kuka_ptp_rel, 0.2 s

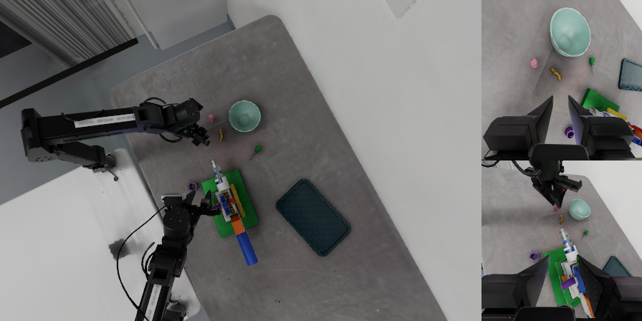R joints 50 89 72 -28 3 -21, 295 21 186, 49 47 -73, 85 -44 29, 49. L joints -12 94 72 -42 8 -39, 381 202 117, 38 -20 -90, 35 -87 34, 25. Camera 413 -17 936, 5 10 -99, 88 -47 0

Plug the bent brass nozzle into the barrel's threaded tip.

R: GRIP(49.7)
L: PTP_REL {A1 -1.69, A2 5.15, A3 5.19, A4 -3.10, A5 -3.54, A6 -8.42}
L: GRIP(24.0)
